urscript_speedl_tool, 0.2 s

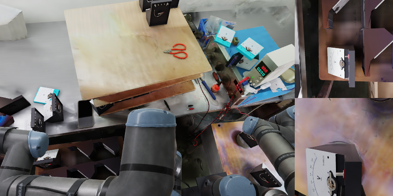R 662 975 303, 3 100 2, -83 4 -56, 16. L -411 885 170, -1 100 4, 19 4 -98, 87. Camera 1027, 8 89 45, 100 -9 0

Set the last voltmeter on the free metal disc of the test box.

speedl(in_tool([0.000, -0.001, -0.002, 0.00, 0.00, 0.00]), a=5) # right
rq_move(254) # right
speedl(in_tool([0.000, 0.000, 0.000, 0.00, 0.00, 0.00]), a=5) # left
rq_move(0) # left
